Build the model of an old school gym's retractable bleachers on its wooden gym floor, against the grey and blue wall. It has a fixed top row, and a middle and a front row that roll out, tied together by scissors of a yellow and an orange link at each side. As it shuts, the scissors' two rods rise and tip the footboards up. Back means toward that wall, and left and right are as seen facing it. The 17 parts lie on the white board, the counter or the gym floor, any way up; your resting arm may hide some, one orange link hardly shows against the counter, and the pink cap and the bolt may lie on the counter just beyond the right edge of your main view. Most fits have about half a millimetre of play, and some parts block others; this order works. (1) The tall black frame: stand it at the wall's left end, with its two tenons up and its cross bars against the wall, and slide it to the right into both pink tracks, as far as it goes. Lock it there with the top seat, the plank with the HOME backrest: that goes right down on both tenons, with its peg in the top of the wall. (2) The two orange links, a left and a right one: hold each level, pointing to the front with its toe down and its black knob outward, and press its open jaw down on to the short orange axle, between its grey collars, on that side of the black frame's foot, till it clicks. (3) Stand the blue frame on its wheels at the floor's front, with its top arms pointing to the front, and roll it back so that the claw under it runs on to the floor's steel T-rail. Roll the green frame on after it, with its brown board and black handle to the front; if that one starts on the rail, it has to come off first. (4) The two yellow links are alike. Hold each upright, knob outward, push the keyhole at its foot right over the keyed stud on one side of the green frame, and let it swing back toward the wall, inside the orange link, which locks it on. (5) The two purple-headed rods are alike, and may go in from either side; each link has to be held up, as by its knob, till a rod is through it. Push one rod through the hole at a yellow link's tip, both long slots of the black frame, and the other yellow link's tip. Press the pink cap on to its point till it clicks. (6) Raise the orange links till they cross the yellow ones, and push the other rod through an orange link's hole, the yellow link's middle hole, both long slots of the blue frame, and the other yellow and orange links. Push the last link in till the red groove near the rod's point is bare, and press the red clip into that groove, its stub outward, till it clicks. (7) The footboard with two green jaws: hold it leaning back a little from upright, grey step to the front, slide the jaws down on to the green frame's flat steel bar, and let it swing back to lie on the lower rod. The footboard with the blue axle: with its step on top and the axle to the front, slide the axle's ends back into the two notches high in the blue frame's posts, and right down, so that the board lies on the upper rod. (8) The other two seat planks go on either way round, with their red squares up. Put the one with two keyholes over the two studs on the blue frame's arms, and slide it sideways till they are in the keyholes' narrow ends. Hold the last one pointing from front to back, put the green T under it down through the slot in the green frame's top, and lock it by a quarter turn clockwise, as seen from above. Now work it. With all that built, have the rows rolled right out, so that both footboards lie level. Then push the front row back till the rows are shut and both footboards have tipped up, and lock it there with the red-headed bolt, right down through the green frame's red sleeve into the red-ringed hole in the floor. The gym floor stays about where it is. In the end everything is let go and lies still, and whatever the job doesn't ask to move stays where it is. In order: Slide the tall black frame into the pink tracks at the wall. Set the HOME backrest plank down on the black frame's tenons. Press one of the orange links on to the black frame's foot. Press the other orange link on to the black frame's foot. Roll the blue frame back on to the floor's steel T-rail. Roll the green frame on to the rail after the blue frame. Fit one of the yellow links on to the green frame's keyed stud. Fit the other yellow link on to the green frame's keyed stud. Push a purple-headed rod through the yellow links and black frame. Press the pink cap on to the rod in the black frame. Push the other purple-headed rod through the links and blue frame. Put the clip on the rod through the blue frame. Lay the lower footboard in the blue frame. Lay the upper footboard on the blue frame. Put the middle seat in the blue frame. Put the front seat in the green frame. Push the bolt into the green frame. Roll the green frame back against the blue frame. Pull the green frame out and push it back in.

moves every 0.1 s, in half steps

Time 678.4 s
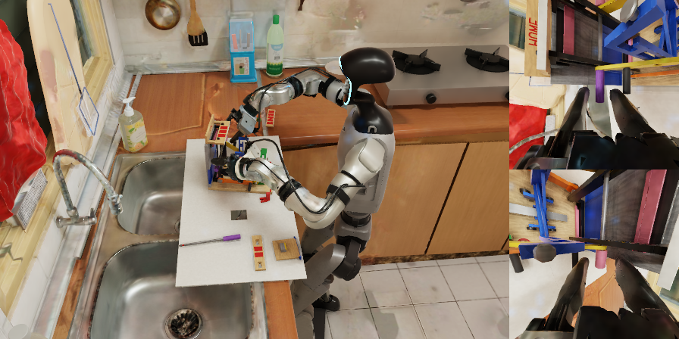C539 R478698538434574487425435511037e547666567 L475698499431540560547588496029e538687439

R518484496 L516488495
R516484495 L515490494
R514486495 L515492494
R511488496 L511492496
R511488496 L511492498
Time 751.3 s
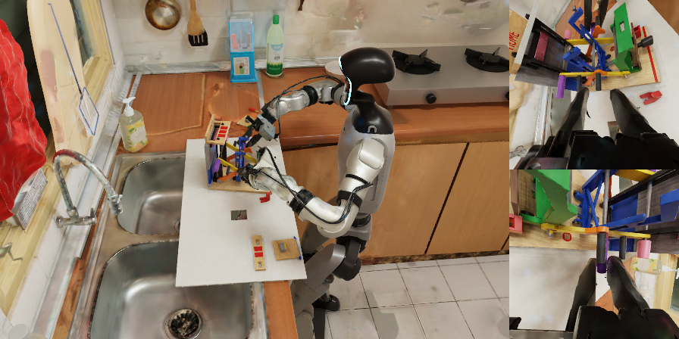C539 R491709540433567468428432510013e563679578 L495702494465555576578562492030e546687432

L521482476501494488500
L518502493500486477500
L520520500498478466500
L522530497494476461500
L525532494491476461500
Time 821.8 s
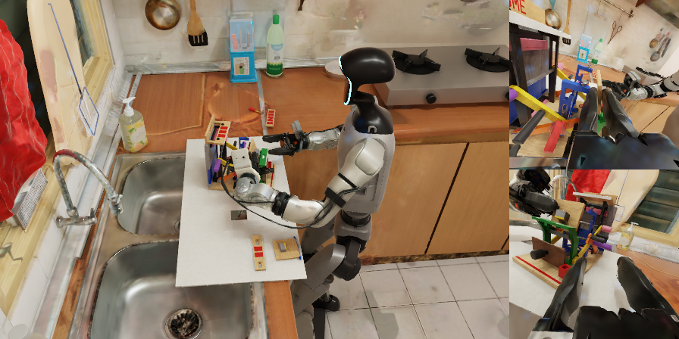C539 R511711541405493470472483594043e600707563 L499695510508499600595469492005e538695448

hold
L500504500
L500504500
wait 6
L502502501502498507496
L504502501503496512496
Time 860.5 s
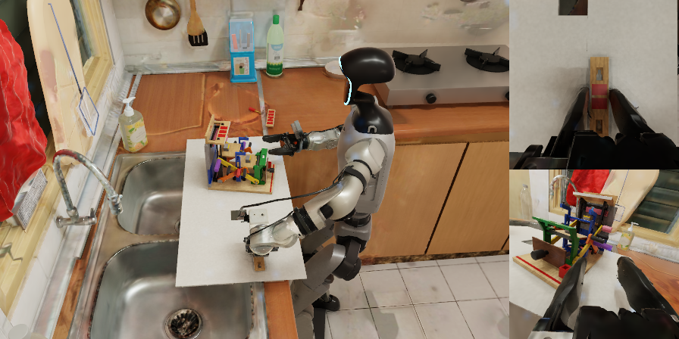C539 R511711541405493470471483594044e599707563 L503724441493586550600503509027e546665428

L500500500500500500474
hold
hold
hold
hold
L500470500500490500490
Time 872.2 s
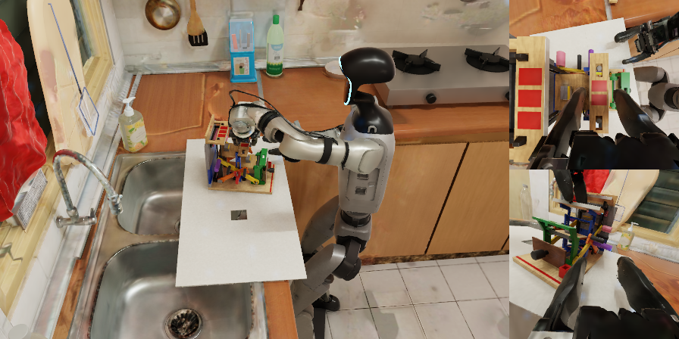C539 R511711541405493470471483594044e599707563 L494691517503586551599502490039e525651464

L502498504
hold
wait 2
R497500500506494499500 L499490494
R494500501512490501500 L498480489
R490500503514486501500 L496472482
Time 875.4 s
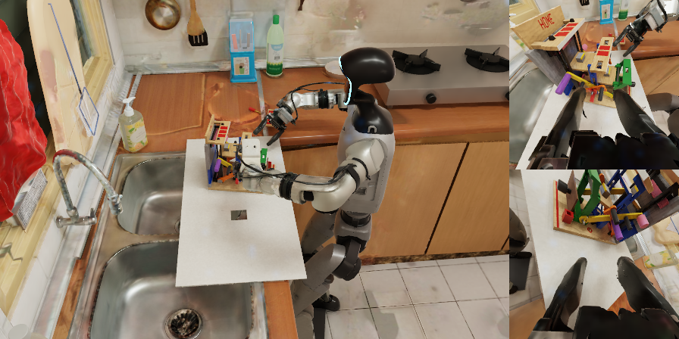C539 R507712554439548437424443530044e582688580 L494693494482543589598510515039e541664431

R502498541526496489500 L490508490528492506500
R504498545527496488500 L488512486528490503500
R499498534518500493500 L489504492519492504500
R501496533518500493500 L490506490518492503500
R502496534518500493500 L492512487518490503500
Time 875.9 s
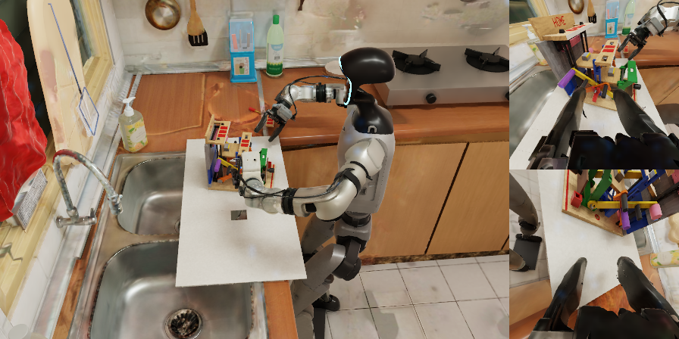C539 R508713559446562443418446518044e580685581 L492697492476528593597509522039e542669430

R502494541522500491500 L493520482520490503500
R503496542522502491500 L492516481520490503500
R503494542520502490500 L495518484519488502500
R506496542520504490500 L499520484519488502500
R503494542518504489500 L501522486517488500500
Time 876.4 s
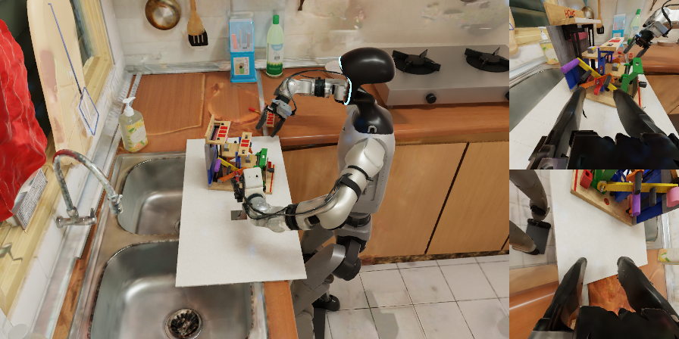C539 R510714566453574452413451508044e579681581 L492703489469516594595505531039e544676430

R505494544520504490500 L501522486517488500500
R501492536515504494500 L500516487513490502500
R507496538516504492500 L505514494514490501500
R506494539517504490500 L510516497516488499500
R507492545518506489500 L516520499518488496500
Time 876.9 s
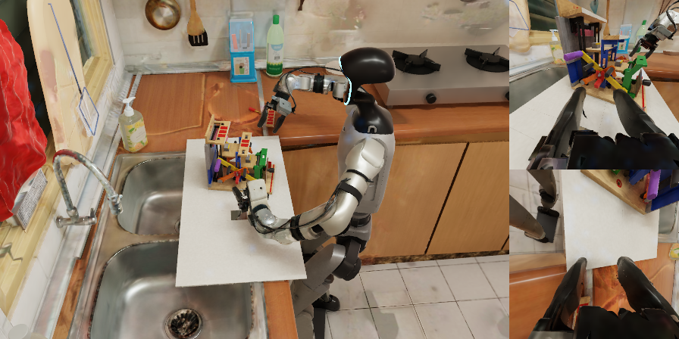C539 R512714571460583461409458502044e578679582 L493708487461506592592501539039e545682430

R508492546518506489500 L518518503518490496500
R505492536513506492500 L513512502512494497500
R505492536513508492500 L507506500506496499500
R506492539514508491500 L504502498
R508490546517508488500 L504504498
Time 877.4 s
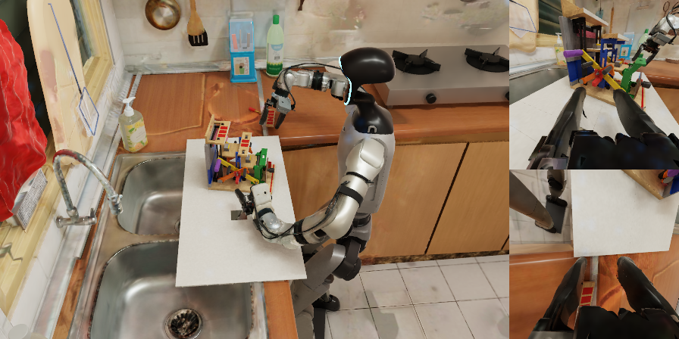C539 R514714576467589470406465499044e576677582 L495710487457500590590498543039e547685431

R509492544517508488500 L506504499
R508494536512508491500 L506506499
R506494532512508491500 L504504501
R505490534512510491500e494478501
R505490534512510491500e493476500
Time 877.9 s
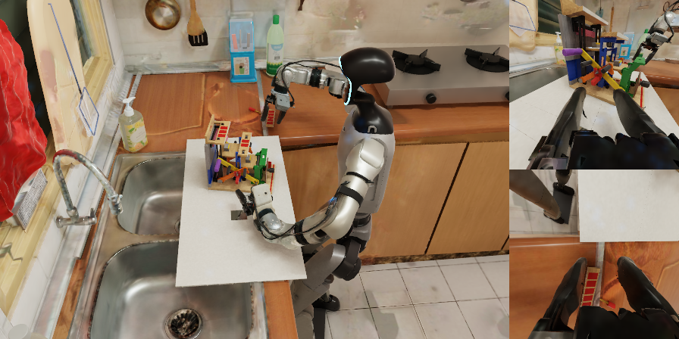C539 R516714583475595481403475499044e574675582 L495710487457500590590497543039e547685431

R507496530510510490500
R505498526506510492500
R504492528508508493500
R502492521505506496500
R498492519506508495500
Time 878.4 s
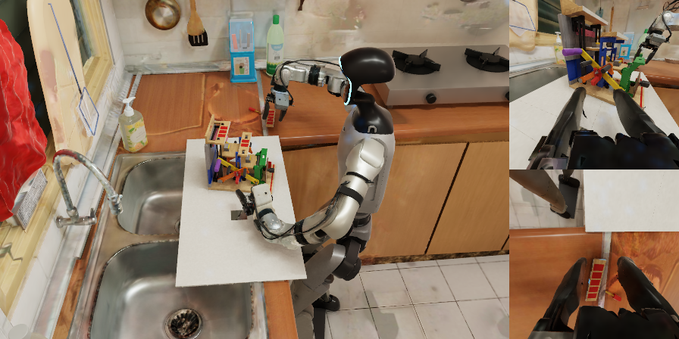C539 R518714587482597487402482500044e573673582 L495710487457500590590497543039e547685431

R498492519508508493500
R497490520508510493500e487482498
R499492522506510492500e487478498
R501494518505510494500
R504500518503510492500
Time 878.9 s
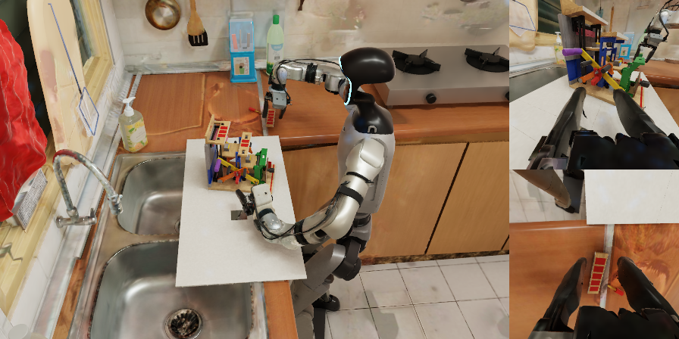C539 R518714590488599493401488502044e570671581 L495710487457500590590497543039e547685431

R499496514504510495500
R498490516504510495500
R498490513504508498500
R494492511504508498500
R492492507504508498500
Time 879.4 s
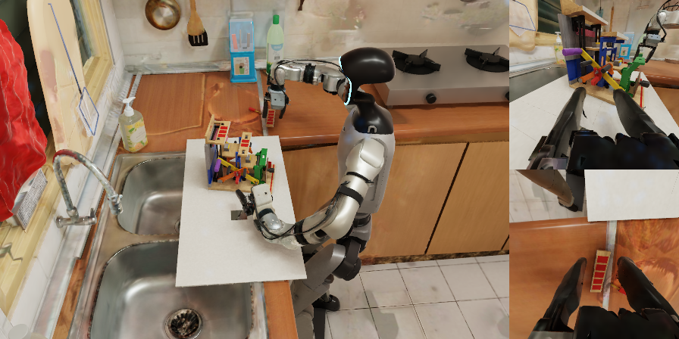C539 R518714591492600496400493505044e568671581 L495710487457500590590497543039e547685431

R491490506504508498500e486482495
R492492507504508495500e486480495
R495496506502508494500
R497502508502510494500
R492496504502510497500
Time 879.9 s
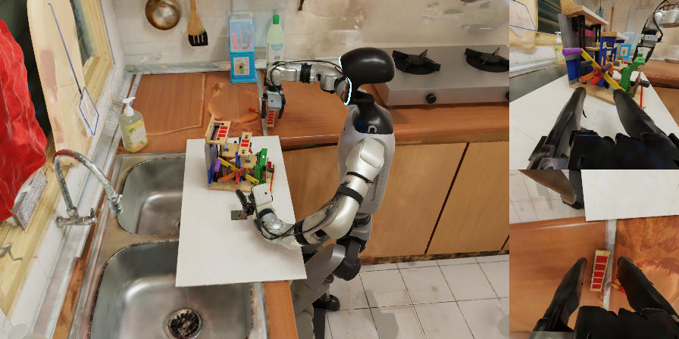C539 R517715591497600499400497507044e566669580 L495710487457500590590497543039e547685431

R491492506505510496500
R491490508505510496500
R491492508505508496500
R493492510504508498500e486482492
R494490508503506500500e491482496
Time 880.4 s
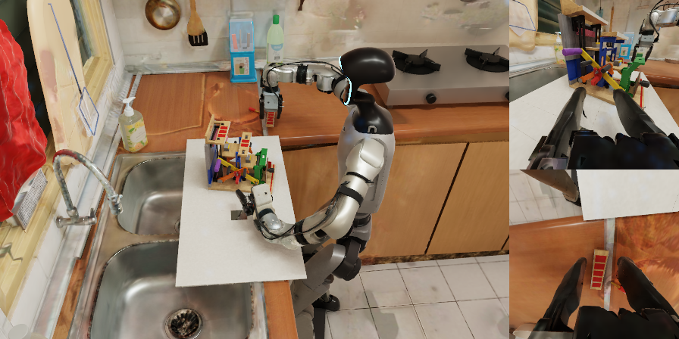C539 R516714591503600503400502510044e562669578 L495710487457500590590497543039e547685431

R498492506499506502500
R500496507499506502500
R495492506499506504500
R495492506499504504500
R494492501
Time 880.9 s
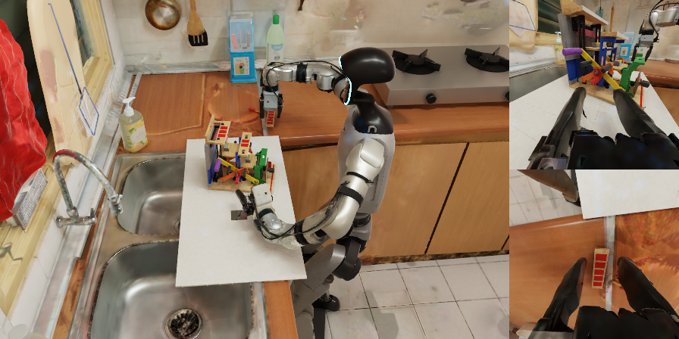C539 R516714592503600502401502512044e562668578 L495710487457500590590497543039e547685431

R497494500
hold
hold
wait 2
R498510499
R497518500
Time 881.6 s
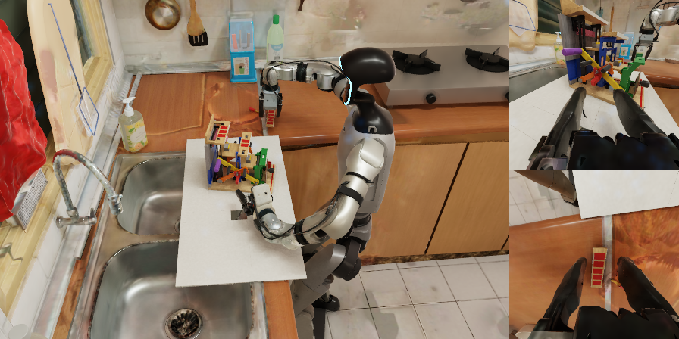C539 R516714592501600502401501513044e562667578 L495710487457500590590497543039e547685431

R499524502
R500524500500502497500
R502522501
R502522501
R503522502
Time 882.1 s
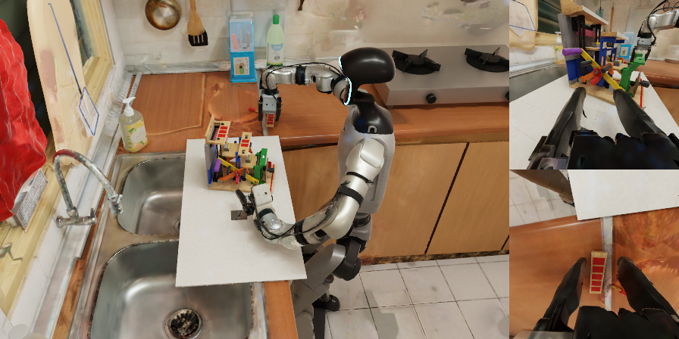C539 R515718592501600501401501513044e561669578 L495710487457500590590497543039e547685431

R503520502e495494496
R503518502e495492496
R504518501
R508516503
R502512501
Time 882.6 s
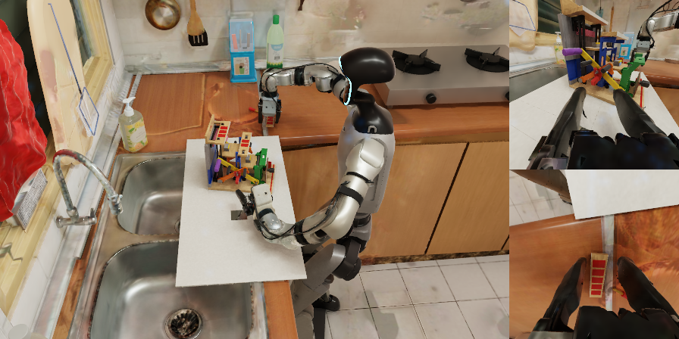C539 R515720592501600502401501514044e561668577 L495710487457500590590497543039e547685431

R503514500
R504514501
R504512501
R503512500
R503512500
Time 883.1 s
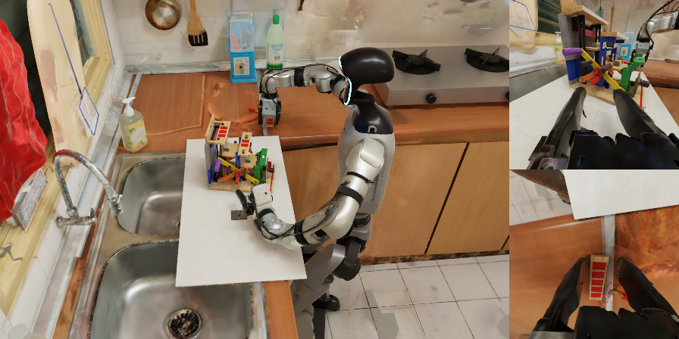C539 R515722592501600502401501514044e561669577 L495710487457500590590497543039e547685431

R503512500
R504512501
R504512501
R503512500
R503510500e495494496
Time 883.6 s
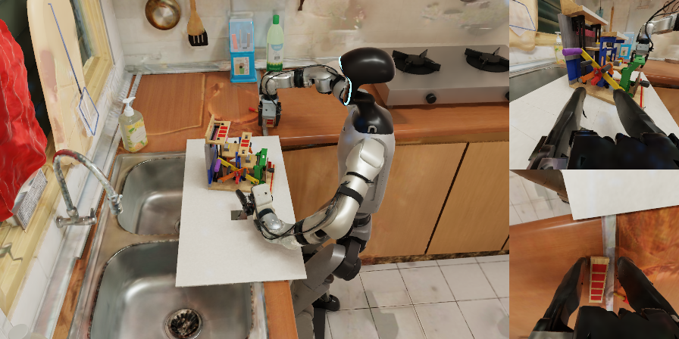C539 R515723592501600502401501514044e560669577 L495710487457500590590497543039e547685431

R504512501e495494496
R506512502
R506514502
R502508501
R503506500
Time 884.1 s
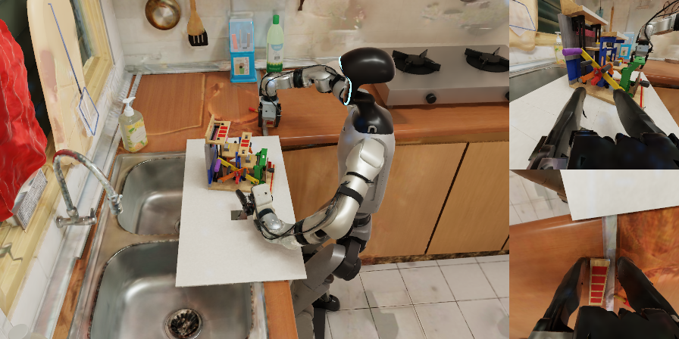C539 R515724592501600502401501513044e560669577 L495710487457500590590497543039e547685431

R504506501
R504506501
R504506501
R503504500
hold
hold
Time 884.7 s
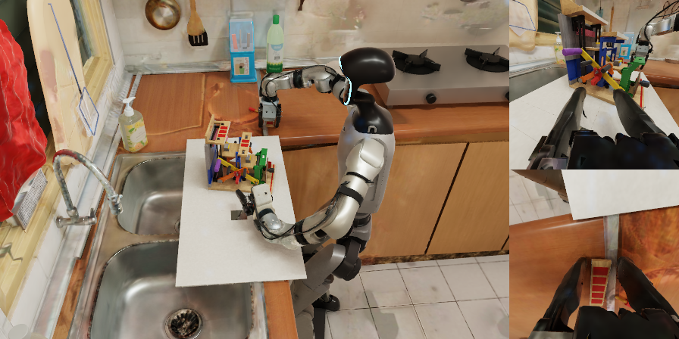C539 R515725592502600502401502514044e560669577 L495710487457500590590497543039e547685431

R500500500501500498460
R500500500501500498460
R502500501501500498470
R499500502500500500473
R499500502500500500473
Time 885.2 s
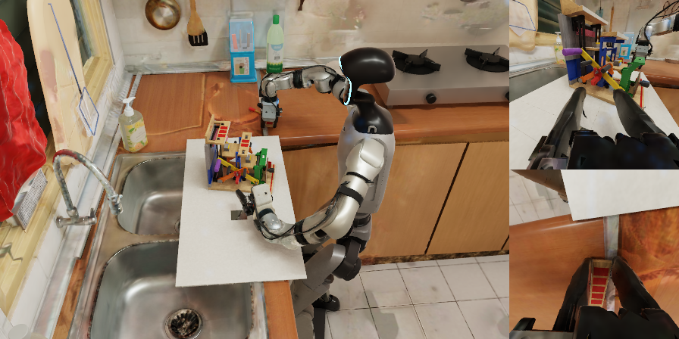C539 R515725592502600502401502514027e559669577 L495710487457500590590497543039e547685431

R499500502500500500473
R500500500
hold
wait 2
R500470500
R500440500
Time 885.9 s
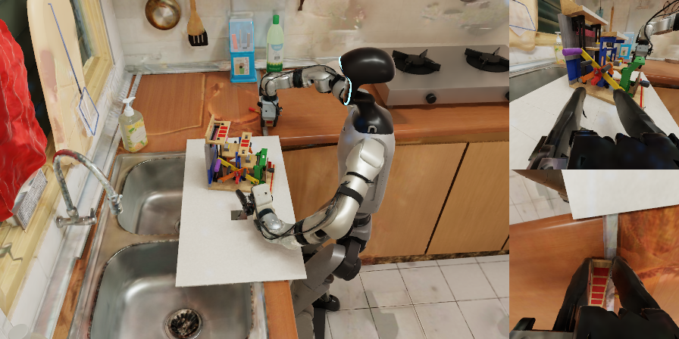C539 R515722592502600502401502513027e559668577 L495710487457500590590497543039e547685431

R497446488499496502490
R494472475497492500490
R491492466494488501490
R487492463493488502490
R484492461493488502490
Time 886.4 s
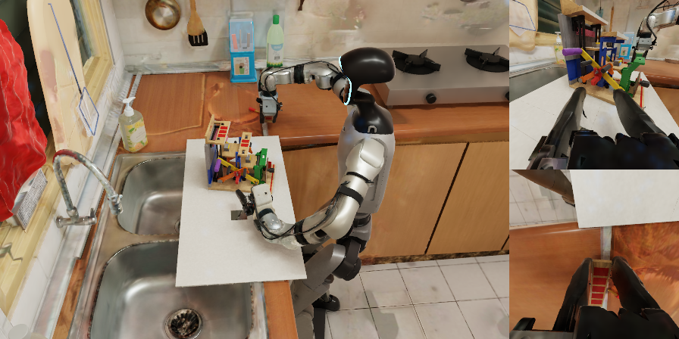C539 R514718588502600500400502507027e560665577 L495710487457500590590497543039e547685431

R484492461493486502490
R485492464493488502490
R487490463493488502490
R487488463495488504490
R489486462495486504490e496480495
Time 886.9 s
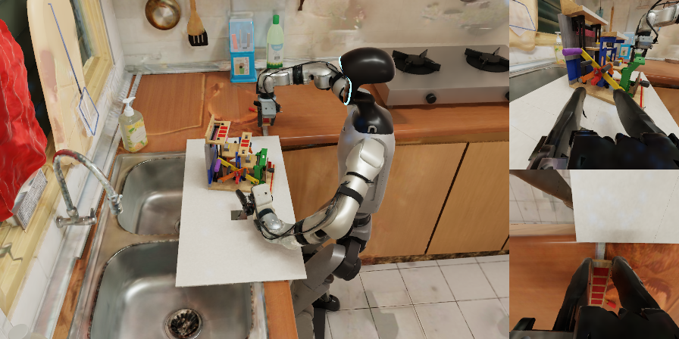C539 R512717582502600497400502500027e559665576 L495710487457500590590497543039e547685431

R490486460495486504490e495480494
R491490461493486502490
R497496463494488501490
R492490464495488504490
R493488462495488504490
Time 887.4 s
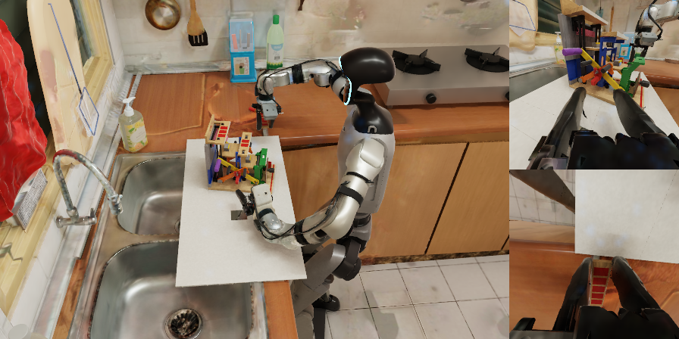C539 R511715573501600494401500489027e558662575 L495710487457500590590497543039e547685431

R495486464496488502490
R494484461495486504490
R495484459495486504490
R495484459495486504490
R495482459495486504490e496480492
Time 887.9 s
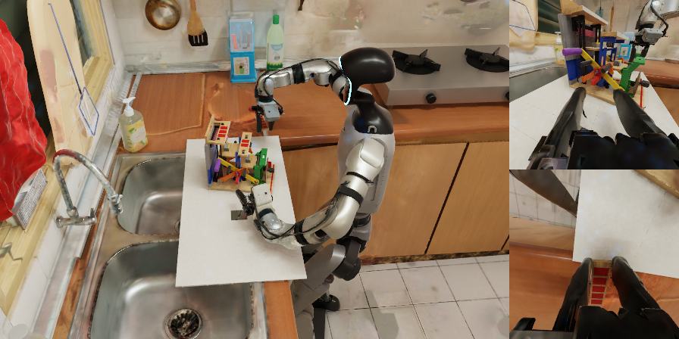C539 R510712566500600492402499480027e558661575 L495710487457500590590497543039e547685431

R495484464495486504490e494480491
R501488466496486502490
R506494465497486500490
R504488461499486502490
R503486462498486503490
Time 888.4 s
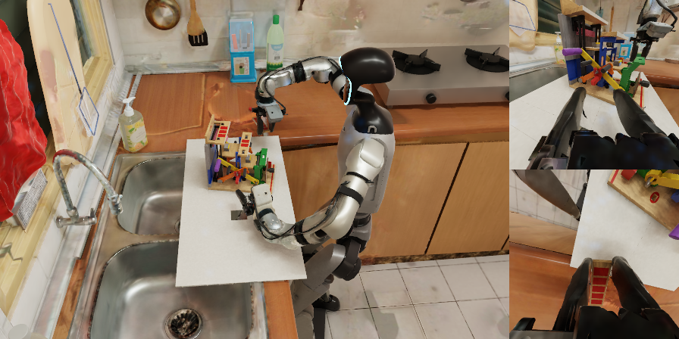C539 R510710559500600491405498470027e557658574 L495710487457500590590497543039e547685431

R503486462496486502490
R503484460496484502490
R501484466498488503490
R502484467498486503490
R505486466498486503490
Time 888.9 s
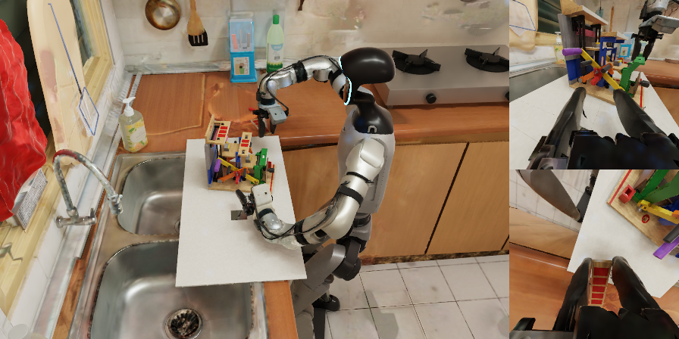C539 R511708554500599490407497463027e557656573 L495710487457500590590497543039e547685431

R507484463498484503490
R509484462499484502490e497478490
R509482462499484502490e496476489
R510488463499484502490
R513494465498484499490
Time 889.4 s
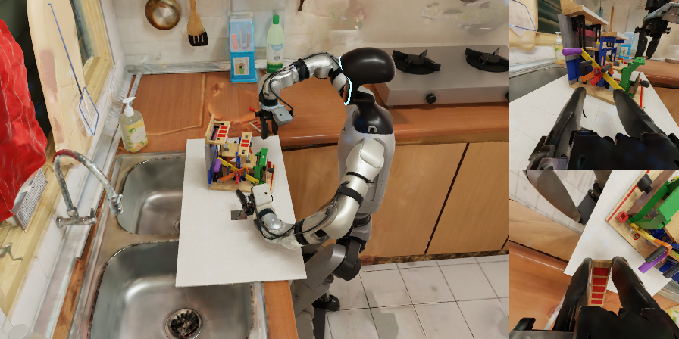C539 R513705546500600490413496451027e557653572 L495710487457500590590497543039e547685431

R513490465500482500490
R513488465500482503490
R515486464500482503490
R515486464500482503490
R509488472499486502490
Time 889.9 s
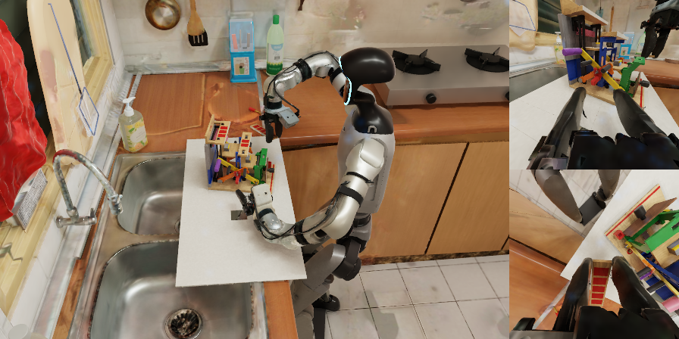C539 R516703540501600491420496441027e556651570 L495710487457500590590497543039e547685431

R512488471502486501490
R514488471502484501490e497480488
R517486468502480501490
R521492468503480500490
R519496472501482498490
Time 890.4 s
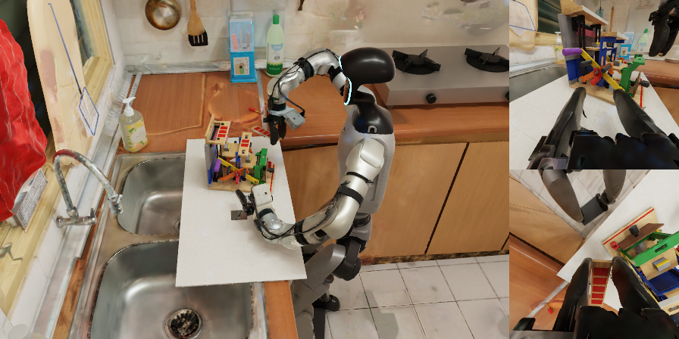C539 R519701534501600494428497431027e555648568 L495710487457500590590497543039e547685431

R517494470503482500490
R517490470503480502490
R518488469503478502490
R518490469504478501490
R518492469504476501490
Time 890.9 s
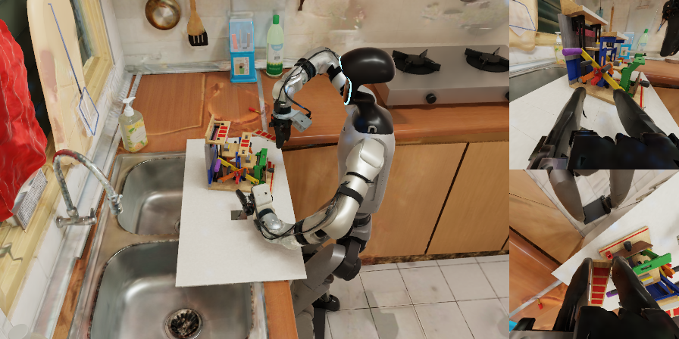C539 R522700528501600497438498421027e554646565 L495710487457500590590497543039e547685431

R518490469504474501490e494478475
R518490469504472501490e495476474
R514496478504480498490
R514498478504480498490
R510494473504474501490
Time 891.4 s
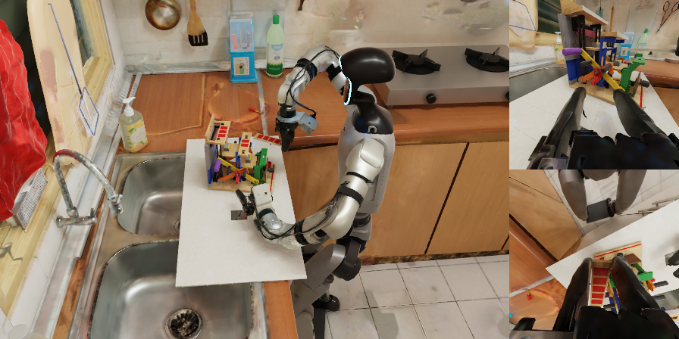C539 R525698523502600501451502413027e552642561 L495710487457500590590497543039e547685431

R509492472504472501490
R502492471503472502490
R496490475503474502490
R494490475500474503490
R493492482500480503490
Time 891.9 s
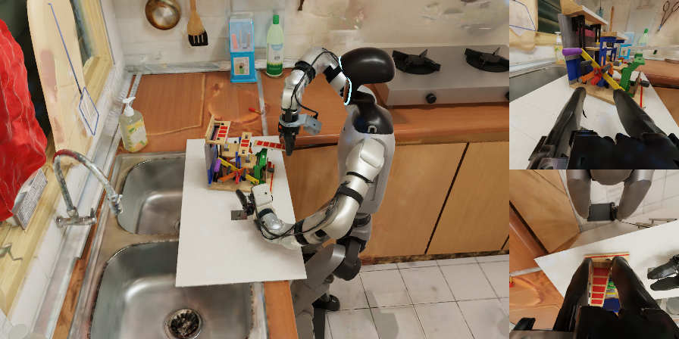C539 R527697516501600504473504404027e549641556 L495710487457500590590497543039e547685431

R489494484499484502490e497490480
R488494486499484502490e497488480
R487494488498486503490
R488496489497486500490
R488496489497488500490
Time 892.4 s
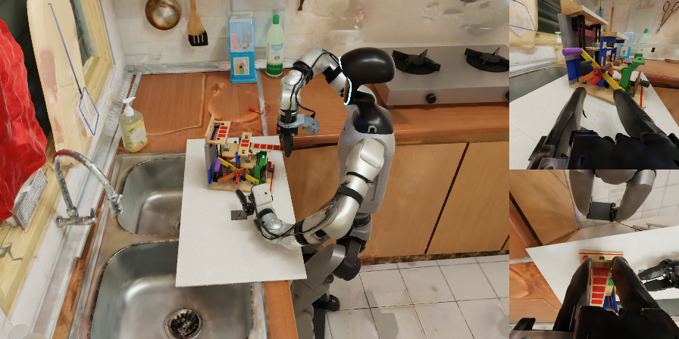C539 R525696514499600504483504401027e548640552 L495710487457500590590497543039e547685431

R488496489498488503490
R490494493498492503490
R491498496
R492502497e501492488
R493504500e501492488
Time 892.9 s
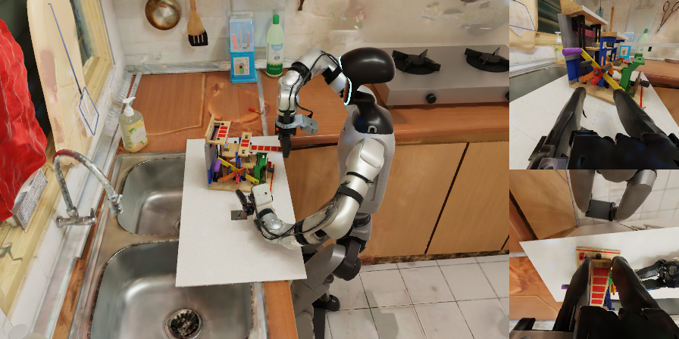C539 R523696513498600503489503401027e547641551 L495710487457500590590497543039e547685431

R493506500
R496506499
R494506498
R494504501
R493504500
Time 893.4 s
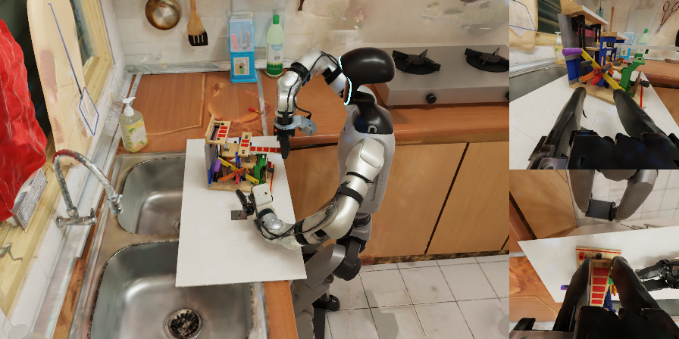C539 R522697513498600503489503401027e547641550 L495710487457500590590497543039e547685431

R493504500
R493504500
R494504501
R494504501
R494506498
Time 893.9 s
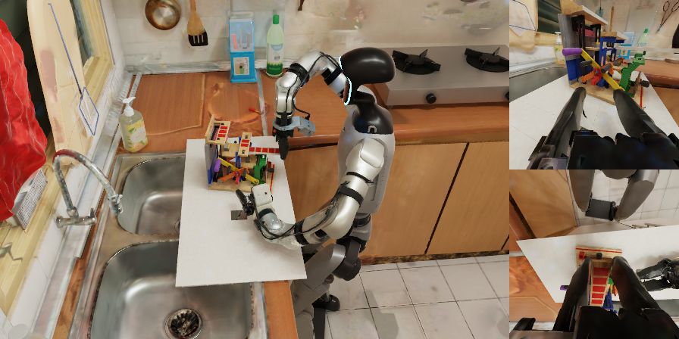C539 R521698513498600503489503401027e546641550 L495710487457500590590497543039e547685431

R494506498e499496492
R493504500
R494502501
R496500499
hold
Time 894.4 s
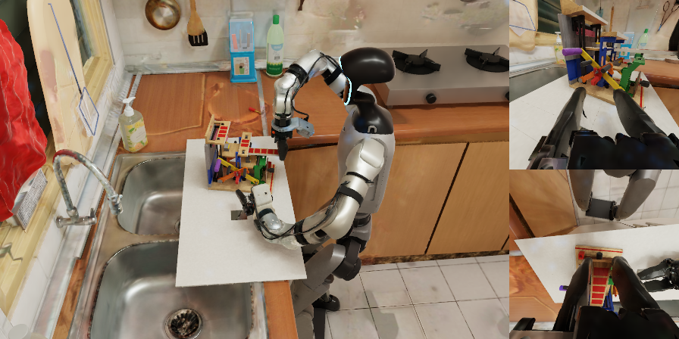C539 R521699513498600503489503401027e546641549 L495710487457500590590497543039e547685431

hold
hold
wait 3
R501502498
hold
R503504500
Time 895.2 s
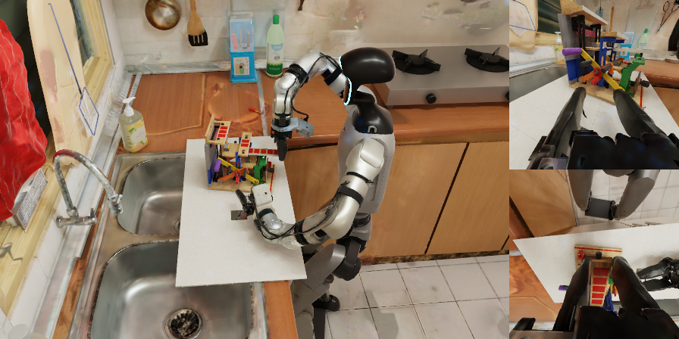C539 R520699513498600503489502401027e546641549 L495710487457500590590497543039e547685431

R502506501
R502506501
R502506501
R502508501
R502508501
